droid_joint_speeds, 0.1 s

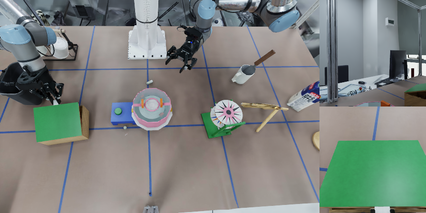R joints 46 -92 112 -60 101 53, 498 -444 148, 40 4 -92, 10 -99 1, 23. L joints -8 -107 -122 8 44 -187, 393 116 250, 77 -63 0, -63 -77 0, 76. Camera 852 -1 823, -41 6 -91, 6 100 4

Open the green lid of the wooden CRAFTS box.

[0.10, 0.06, 0.05, -0.12, 0.07, -0.06, 1.00, 0.00, 0.00, 0.00, 0.00, 0.00, 0.00, 0.13]
